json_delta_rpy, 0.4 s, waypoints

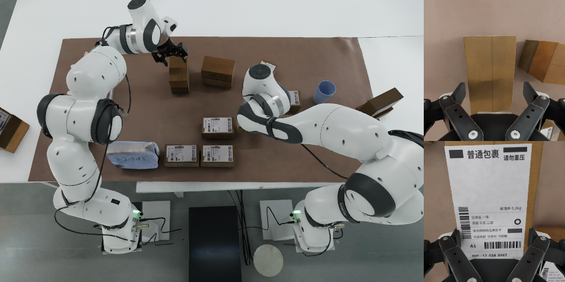R 363 -137 100, 0 -1 -100, -100 2 0, 79. L 640 178 140, 1 -27 -96, 2 -96 27, 88. Camera -140 10 1135, 37 1 -93, -1 -100 -1

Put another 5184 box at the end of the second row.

{"right": {"position": {"x": 2.4, "y": 0.8, "z": 1.5}, "rotation": {"roll": 0.1, "pitch": 0.0, "yaw": 0.1}, "grip": 0.43}, "left": {"position": {"x": -2.8, "y": 5.4, "z": -5.9}, "rotation": {"roll": 0.4, "pitch": 0.5, "yaw": 0.2}}}
